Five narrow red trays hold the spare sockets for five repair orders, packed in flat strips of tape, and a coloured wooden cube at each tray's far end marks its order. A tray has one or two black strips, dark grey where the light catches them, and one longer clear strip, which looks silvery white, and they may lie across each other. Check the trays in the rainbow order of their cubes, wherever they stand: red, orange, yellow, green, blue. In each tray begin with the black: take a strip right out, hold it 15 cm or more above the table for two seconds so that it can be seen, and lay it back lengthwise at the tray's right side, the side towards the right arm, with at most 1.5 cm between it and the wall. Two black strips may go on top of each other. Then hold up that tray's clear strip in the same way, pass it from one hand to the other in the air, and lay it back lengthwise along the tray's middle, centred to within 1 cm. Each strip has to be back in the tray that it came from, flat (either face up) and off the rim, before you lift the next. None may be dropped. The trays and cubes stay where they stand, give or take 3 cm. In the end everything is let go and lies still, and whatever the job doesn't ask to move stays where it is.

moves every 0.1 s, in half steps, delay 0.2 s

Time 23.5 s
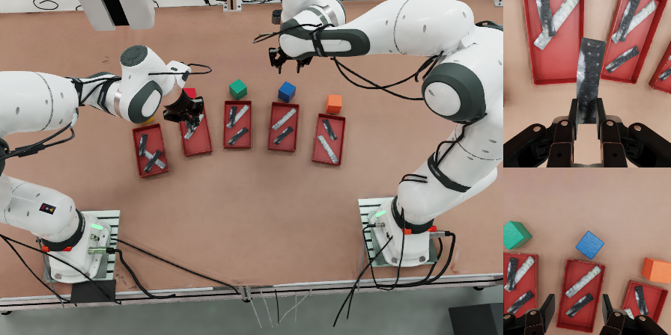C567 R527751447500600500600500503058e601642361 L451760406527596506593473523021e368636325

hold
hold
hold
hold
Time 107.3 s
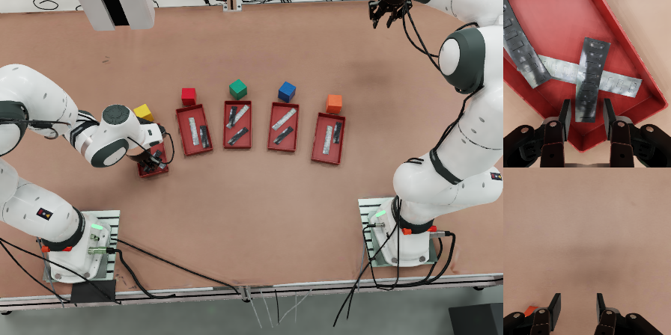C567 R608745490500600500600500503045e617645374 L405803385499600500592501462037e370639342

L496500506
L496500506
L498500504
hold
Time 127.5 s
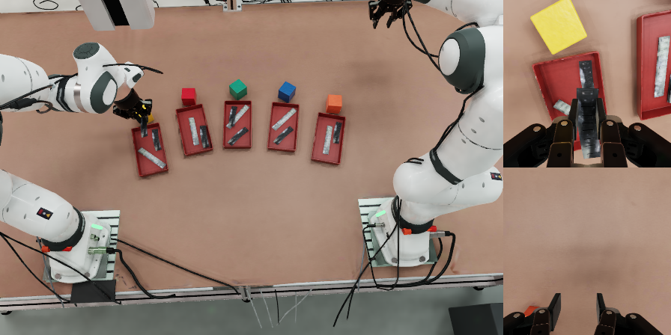C567 R608745490500600500600500503045e617645374 L404775418517599500598483511021e361636332

L505436490505488486490
L503464488502492492490
L501478486502492494490
L501482486502492494490
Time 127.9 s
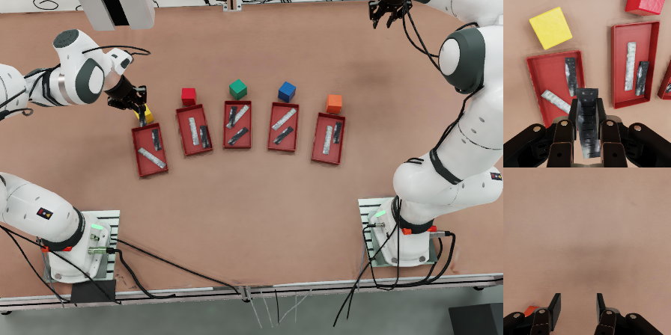C567 R608745490500600500600500503045e617645374 L405763419525597504595475517021e356635322

L501480488502492494490
L501480488502494496490
L501480490
L502484492
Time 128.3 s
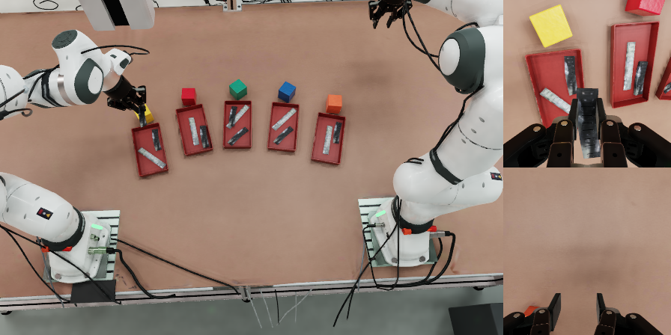C567 R608745490500600500600500503045e617645374 L405763418526597503595474519021e356635321

L504490492
L504498496
L504502498
L502506502
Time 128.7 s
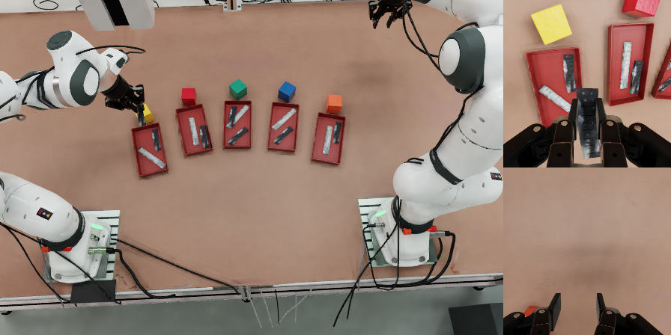C567 R608745490500600500600500503045e617645374 L405760417527596506594472520021e354636317

L502506504
L500506506
L500504506
L500504506
L500504506
L500504506
L500504506
L500504506
L500504506
L502504506
L502502506
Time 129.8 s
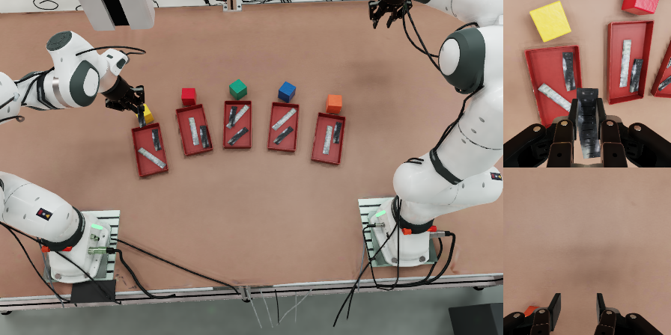C567 R608745490500600500600500503045e617645374 L405760416527596505594472520021e353636317

L500500506
hold
hold
hold
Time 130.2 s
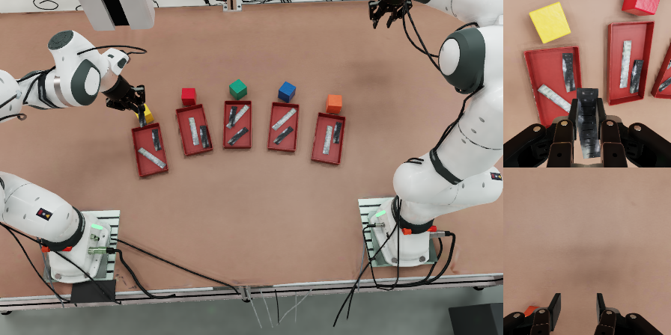C567 R608745490500600500600500503045e617645374 L406760417527596505594473520021e354636318

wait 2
L498524498
L496550498
L496578498
L498600500
L502606498
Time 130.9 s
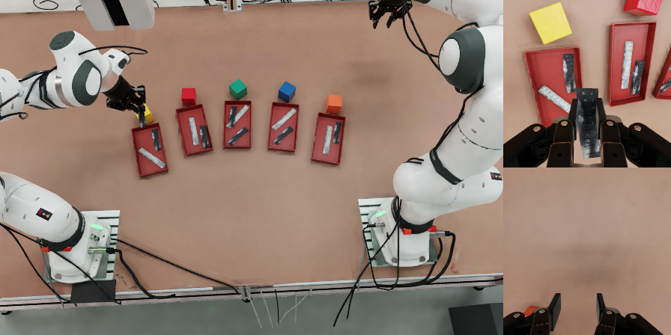C567 R608745490500600500600500503045e617645374 L405763417526596504594473520021e355636320

L502610498
L500608500
L498606500
L498578502
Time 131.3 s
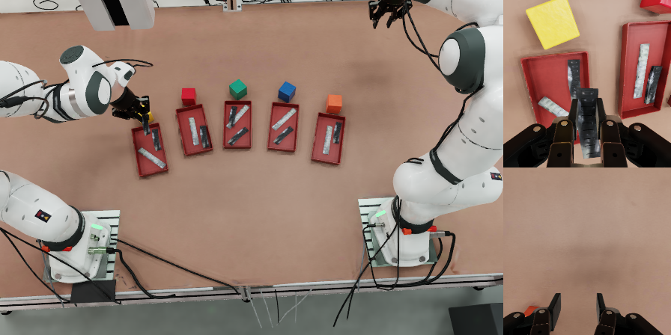C567 R608745490500600500600500503045e617645374 L405777417527596504594473520021e360636331

L500568504
L503558508504498498490
L503552508506498498490
L504550506
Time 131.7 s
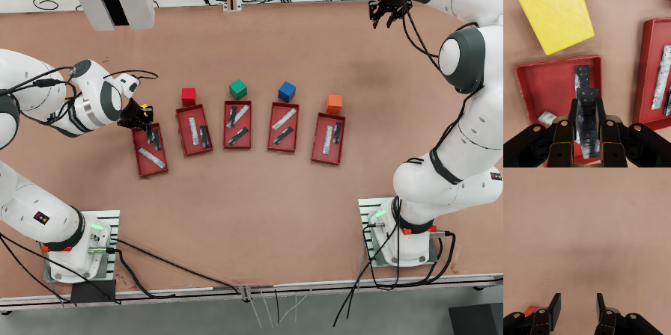C567 R608745490500600500600500503045e617645374 L405789416527596503594473520021e367639342

L502538504
L506532504
L506526504
L506522504
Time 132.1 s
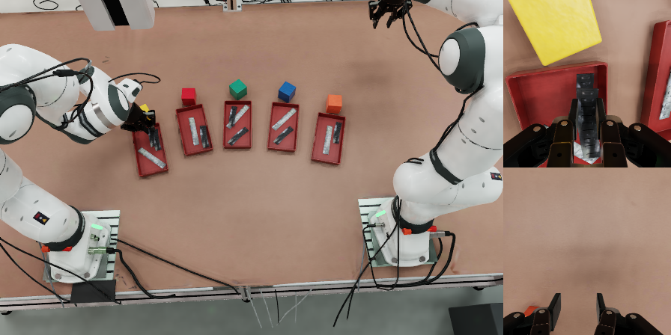C567 R608745490500600500600500503045e617645374 L405796417527596504594473520021e371641348

L506522504
L502518502
L502514502
L500512502
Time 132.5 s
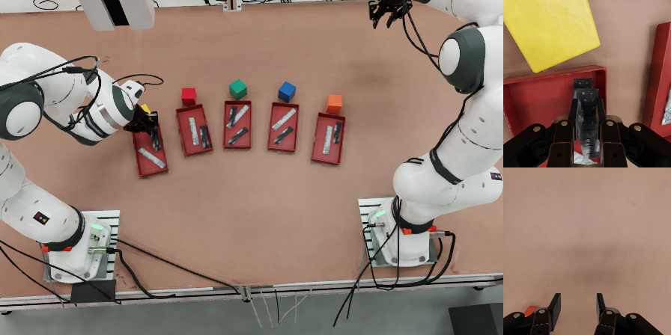C567 R608745490500600500600500503045e617645374 L407798417527596504594472520021e373643351

L498508502
L496506500
L496508500
L494510500
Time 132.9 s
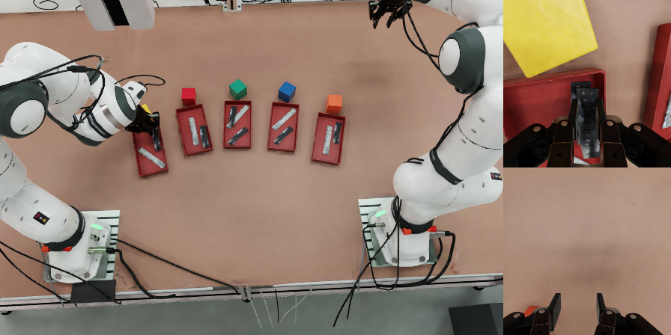C567 R608745490500600500600500503045e617645374 L408800418527596504594472520021e375644353

L494510498
L494508500
L496506500
L496504502
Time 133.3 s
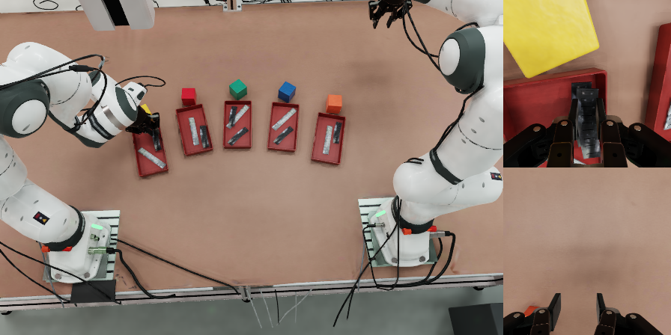C567 R608745490500600500600500503045e617645374 L408801418527596504594472519021e375644353

L496502500
L496502500
L496502500
L494502500
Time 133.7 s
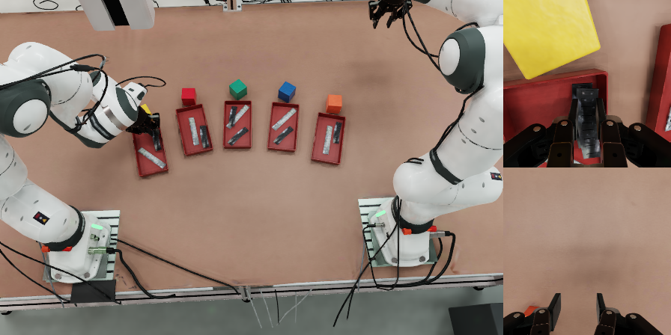C567 R608745490500600500600500503045e617645374 L408801418527596505594472520021e375644354

L494500500
L496500500
hold
hold
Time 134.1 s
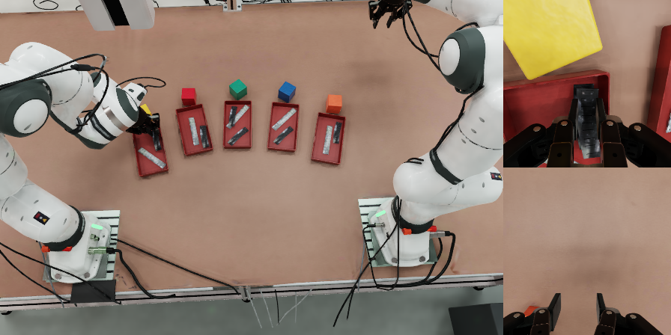C567 R608745490500600500600500503045e617645374 L407801418527596506594473520021e375644354

hold
hold
R475504490500500500513 L498498498498500500514
R449508479500500500513 L494498498500500500506
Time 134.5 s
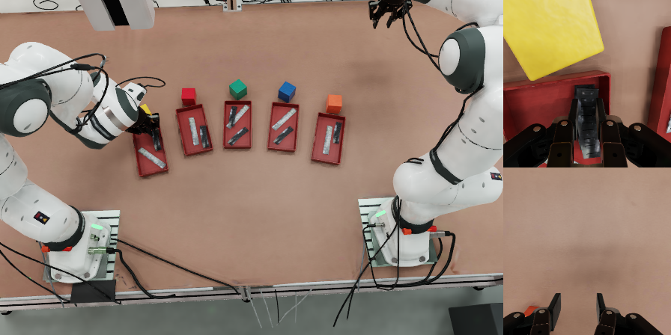C567 R608745490500600500600500503045e617645374 L407801418527596506594473520021e375644354

R404514462500500500512 L494498498500500500506
R371520446 L496498496
R348522434 L494480496
R342524430 L494460496
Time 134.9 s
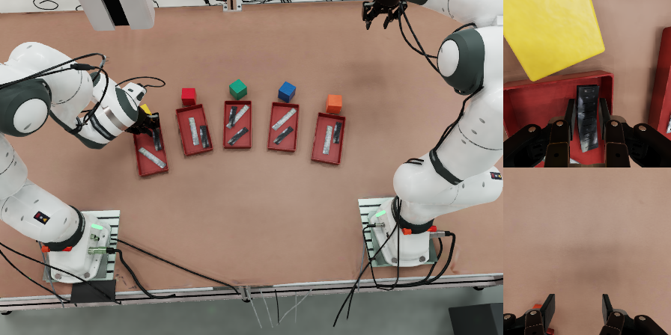C567 R601746488500600499600500504057e616645373 L407801418527596506594473520027e375644354

R344524430 L490438493496488504500
R350526430 L489416491494476508500
R354526433 L489406479491462509500
R354526437 L492402465489456511500
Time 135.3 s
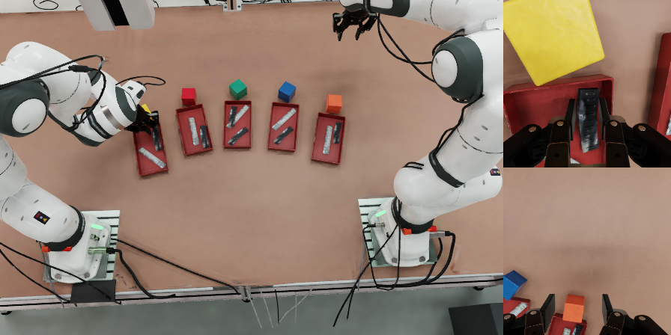C567 R576749478499600498600501504057e611644370 L406799420524597506594475522027e374643352

R354526439 L492422441487452513508
R351526441 L487444423487450513508
R349528442 L483470415487450515508
R347532446 L480488411489450517500
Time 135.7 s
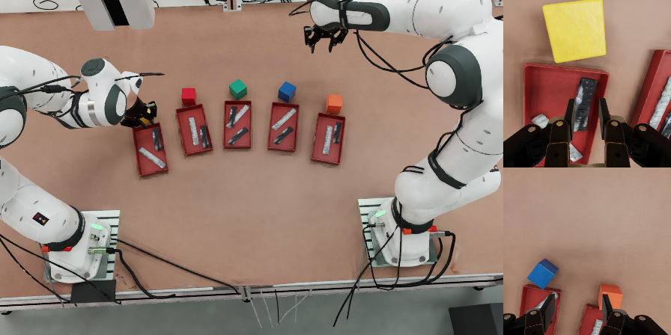C567 R553751467500600498600500504057e606643368 L405789419516599506589483543031e368639343

R351538453 L481500413489450517500
R352540461 L479504419489450519500
R373536476 L476504428489454517500
R393532487 L476500438491460517500
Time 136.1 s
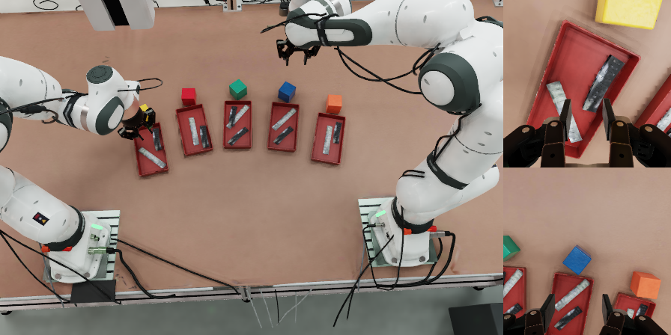C567 R532753455501600500600499504057e601644367 L403789408507600502576493565036e365637337

R430526504 L479492459495472512500
R457520513 L482486475499484508500
R475516518 L483482487502492506500
R483514519 L485480491502496504500
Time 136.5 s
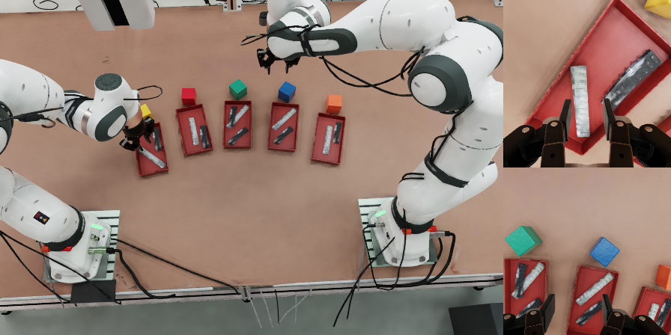C567 R518755450501600500600499505057e596646369 L402792400501600497563502578036e365637336

R485514517 L487480491
R485514515 L487480489
R485514513 L489480491
R487512509 L492484494
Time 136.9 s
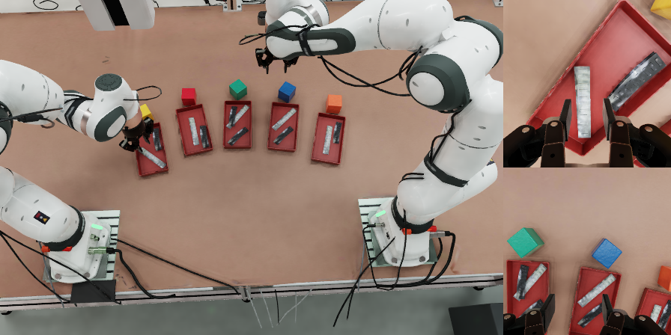C567 R517756451501600500600499504057e596647370 L401792399500600497561503579036e365637336

R490508505 L496490498
R494502500 L498496500
R496498498
R500494496 L502506502
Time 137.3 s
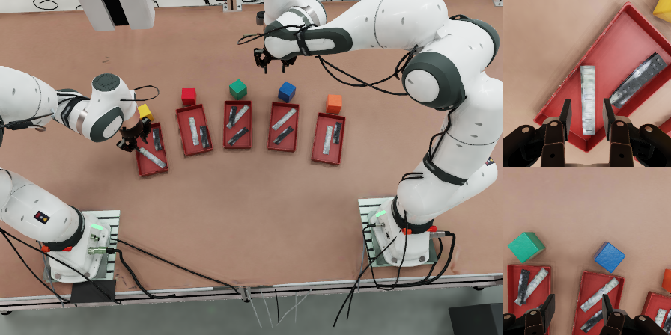C567 R516758453500600500600500503057e595648372 L400789398499600498560502580036e363636332

R502494496 L502506502
R504496496 L502506502
R504496498 L502506502
R504496498 L502506502
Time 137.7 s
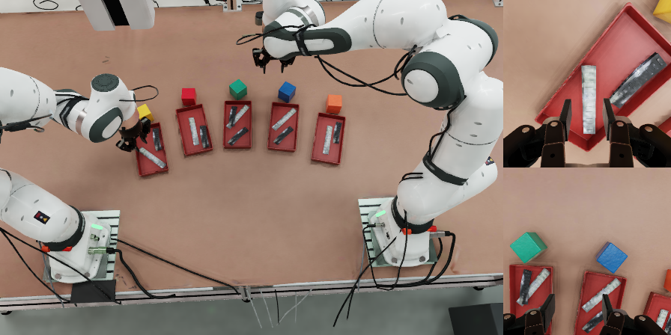C567 R515758453500600500600500503057e595649372 L400789398499600498560502580036e362636332

R504496498 L502506502
R504496498 L502506502
R504496498 L502506502
R504496498 L502506502
R504496498 L502506502
R504498496 L502506504
R504498496 L504504504
R506500496 L504502506
R506500496 L506500506
R506502496 L504498506
R506502496 L504498504
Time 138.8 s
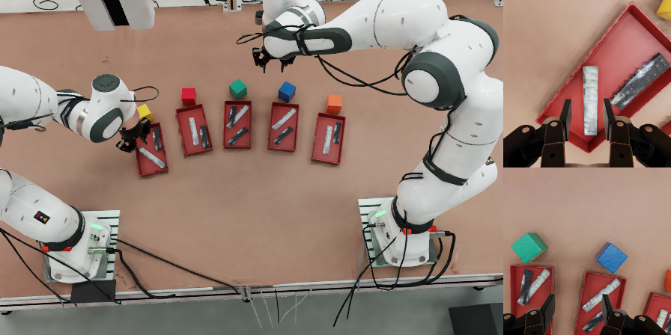C567 R515757453500600501600500503057e595648372 L400790398499600497560503580036e363636332

R506502496
R504502496
hold
hold
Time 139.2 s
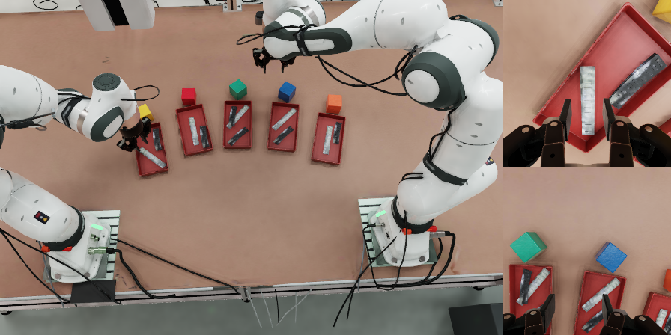C567 R515758453500600500600500503057e595648372 L400790399499600498560503580036e363636333

hold
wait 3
L500518500
L502534500
L502548500
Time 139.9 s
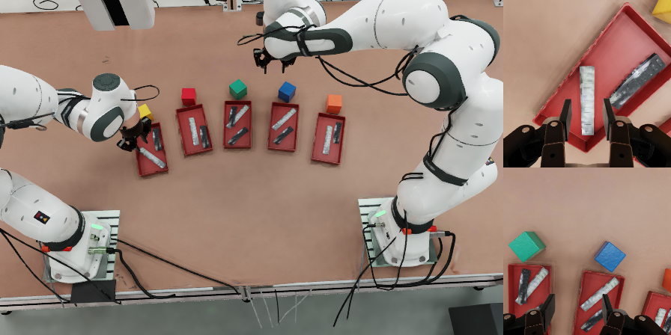C567 R516758452500600500600500503057e595648372 L400790399499600498560502580036e363636333

L500556498
L500554498
L502546500
L502534502
